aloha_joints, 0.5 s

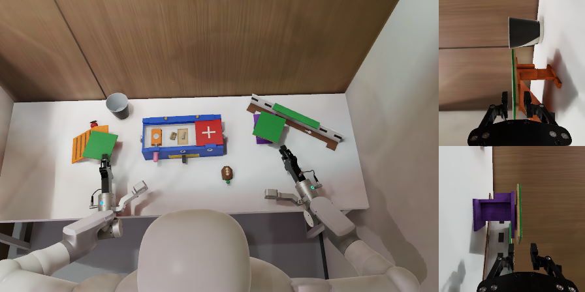R joints 10 68 -48 -95 -29 3 -30, 515 -290 91, 93 37 0, 0 0 100, 24. L joints -39 67 90 -103 -5 40 52, 503 354 83, 99 13 0, 0 1 -100, 23. Camera 1 -25 1228, 43 -2 -90, -3 -100 1
[-0.683, 1.164, 1.565, -1.804, -0.085, 0.700, 0.915, 0.33, 0.169, 1.185, -0.829, -1.651, -0.509, 0.048, -0.524, 0.34]

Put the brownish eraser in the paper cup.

[-0.641, 1.282, 1.565, -2.003, -0.149, 0.544, 0.909, 0.49, 0.169, 1.185, -0.829, -1.651, -0.509, 0.048, -0.524, 0.33]
